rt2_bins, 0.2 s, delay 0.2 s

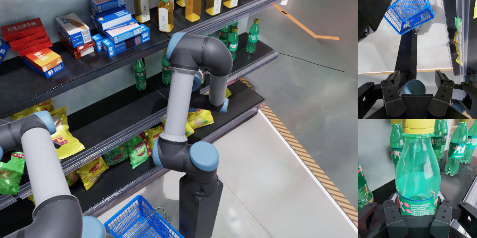R 514 -660 762, 61 -70 -38, -75 -66 0, 55. L 289 206 932, -22 -56 -80, 93 -36 0, 60. Camera -455 218 1801, 53 -40 -75, -60 -80 0

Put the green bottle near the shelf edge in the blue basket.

0 127 128 130 128 128 128 210 128 128 128 128 128 128 75
